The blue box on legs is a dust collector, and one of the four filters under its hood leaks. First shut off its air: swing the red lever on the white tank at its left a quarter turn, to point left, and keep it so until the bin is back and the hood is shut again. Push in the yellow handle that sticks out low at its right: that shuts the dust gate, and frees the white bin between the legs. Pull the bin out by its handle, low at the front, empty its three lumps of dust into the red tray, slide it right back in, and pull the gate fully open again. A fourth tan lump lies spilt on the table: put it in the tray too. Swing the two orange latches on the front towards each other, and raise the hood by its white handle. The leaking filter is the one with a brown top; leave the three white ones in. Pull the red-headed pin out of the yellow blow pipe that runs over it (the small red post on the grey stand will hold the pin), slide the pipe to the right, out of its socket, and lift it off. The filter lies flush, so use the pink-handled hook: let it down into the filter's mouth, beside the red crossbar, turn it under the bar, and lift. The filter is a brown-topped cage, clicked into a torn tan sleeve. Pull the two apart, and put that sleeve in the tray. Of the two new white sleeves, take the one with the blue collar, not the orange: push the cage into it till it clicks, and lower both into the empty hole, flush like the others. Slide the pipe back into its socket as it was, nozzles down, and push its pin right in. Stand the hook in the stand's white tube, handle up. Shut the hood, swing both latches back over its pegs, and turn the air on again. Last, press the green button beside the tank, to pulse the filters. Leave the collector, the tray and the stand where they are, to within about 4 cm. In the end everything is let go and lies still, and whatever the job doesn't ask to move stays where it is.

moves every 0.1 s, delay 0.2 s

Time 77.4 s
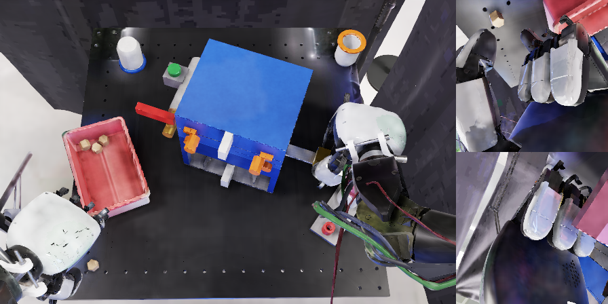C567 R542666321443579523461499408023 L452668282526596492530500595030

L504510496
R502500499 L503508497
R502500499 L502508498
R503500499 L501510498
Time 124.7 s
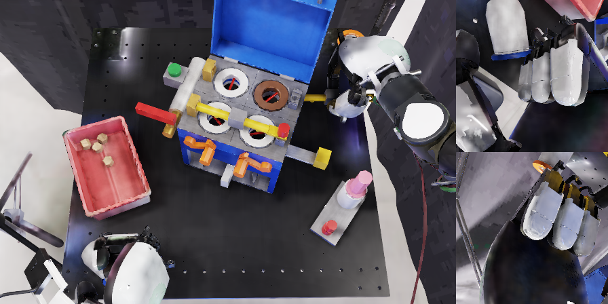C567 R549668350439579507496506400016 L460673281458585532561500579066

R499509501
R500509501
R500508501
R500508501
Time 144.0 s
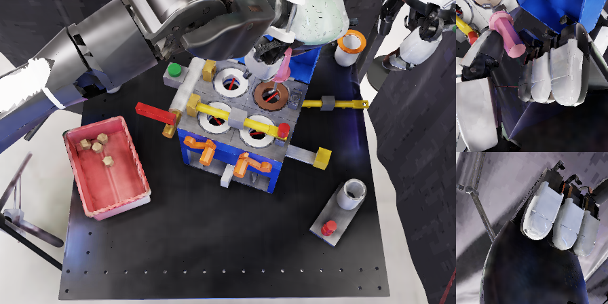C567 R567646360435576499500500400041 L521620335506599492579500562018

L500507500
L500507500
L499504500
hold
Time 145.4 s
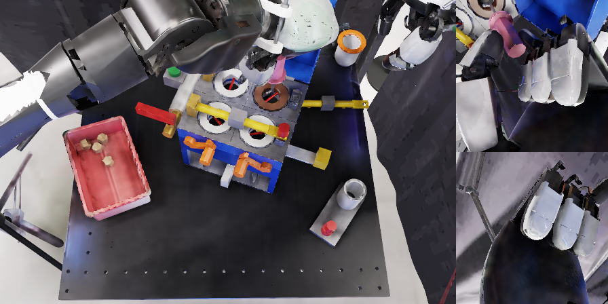C567 R567646360435576499500500400041 L520624336510599495578495562018

L498502503502500497490
L499502501
hold
hold
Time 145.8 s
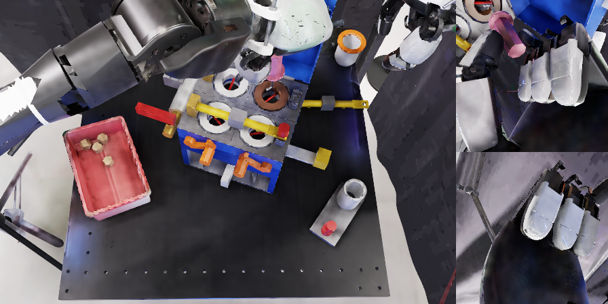C567 R567646360435576499500500400041 L519624338514599498578490562018

hold
L500504500
L500507500
L500508500
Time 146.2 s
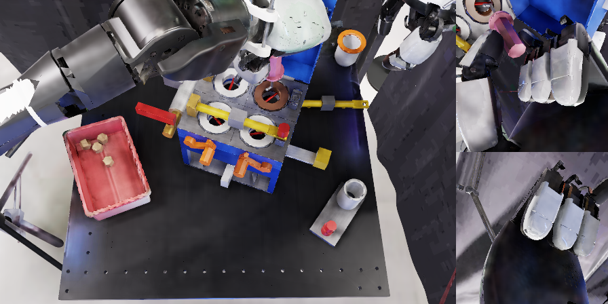C567 R567646360435576499500500400041 L519625338515599498578489562018

L500507500
L500507500
L500506500
L500507499
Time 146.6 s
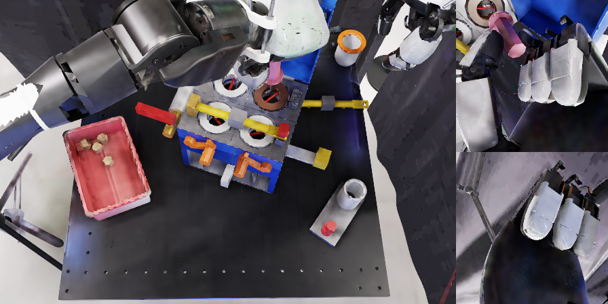C567 R567646360435576499500500400041 L519628338515599498578489561018

L500507500
L500507500
L500505499499493499490
L501503499499487499490
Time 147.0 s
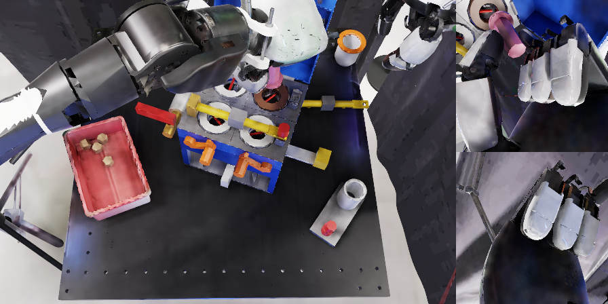C567 R567646360435576499500500400041 L519630338515599498578490561018

L500501500503484501490
L499501500504483501490
L500500500504483502490
L501500499503483502490
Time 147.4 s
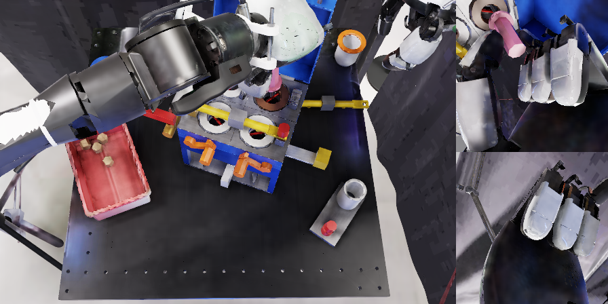C567 R567646360435576499500500400041 L519631337520598499560489579018

L502499498503482501490
L503500497502482500490
L502500497502482500490
L502500498501481500490
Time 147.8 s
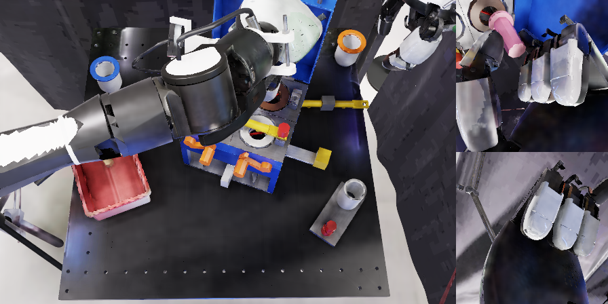C567 R567646360435576499500500400041 L518631337520598505540487591018

L502500497501481499490
L504500496501481499490
L503500496501481499490
L503500496500481499490
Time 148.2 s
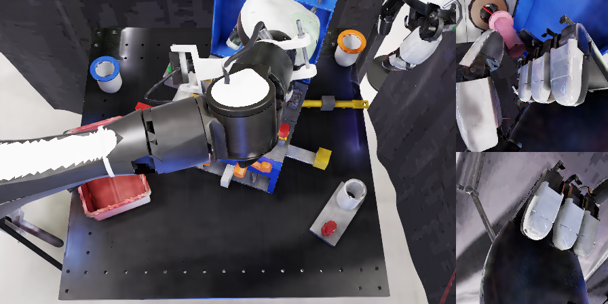C567 R567646360435576499500500400041 L519631336521597511515486598018

L504500496500481499490
L504500497500481498490
L504499497500481498490
L504499496500481498490
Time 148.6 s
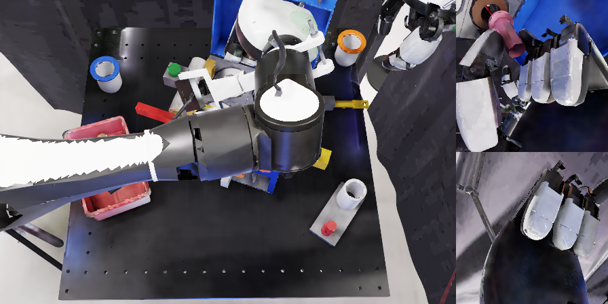C567 R567646360435576499500500400041 L519631335520597516488486598018

L504499497500488499490
L504499497500496500490
L503499499
hold
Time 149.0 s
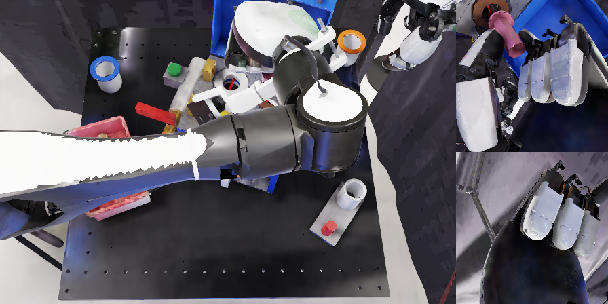C567 R567646360435576499500500400041 L519631335518596520468487594018

hold
hold
hold
hold
